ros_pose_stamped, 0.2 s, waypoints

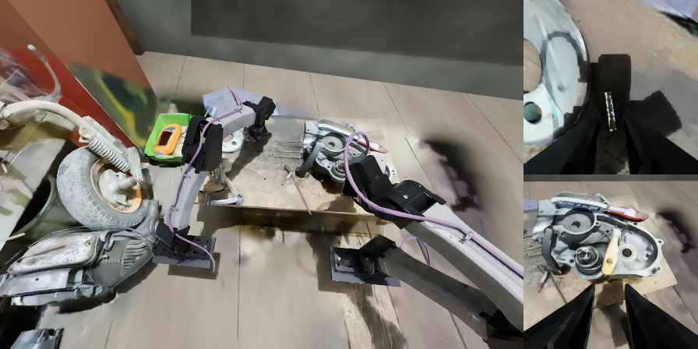R 216 -263 174, 67 -19 -72, -25 -97 2, 39. L 504 117 14, 35 22 -91, 52 -85 -1, 29. Camera -81 -17 720, 48 9 -87, 9 -99 -5
right_pose: {position: {x: 0.2164, y: -0.2631, z: 0.1743}, orientation: {x: 0.920, y: -0.114, z: 0.369, w: 0.057}}
right_gripper: {position: 0.0385}
left_pose: {position: {x: 0.5038, y: 0.1167, z: 0.0143}, orientation: {x: -0.941, y: -0.262, z: -0.204, w: 0.061}}
left_gripper: {position: 0.0287}

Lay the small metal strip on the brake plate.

right_pose: {position: {x: 0.2201, y: -0.2638, z: 0.1785}, orientation: {x: 0.913, y: -0.121, z: 0.385, w: 0.056}}
right_gripper: {position: 0.0382}
left_pose: {position: {x: 0.5029, y: 0.1173, z: 0.0123}, orientation: {x: -0.942, y: -0.261, z: -0.201, w: 0.063}}
left_gripper: {position: 0.0282}
